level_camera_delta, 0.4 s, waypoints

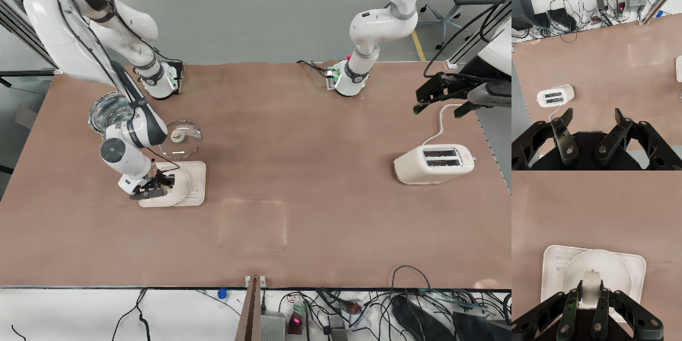R -413 848 232, -2 100 -2, -98 -2 -20, 33. L 419 419 293, 1 100 -3, -99 1 13, 84. Camera 935, -2 94 34, 100 2 0

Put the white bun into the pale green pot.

R504474510503500498501 L500500500
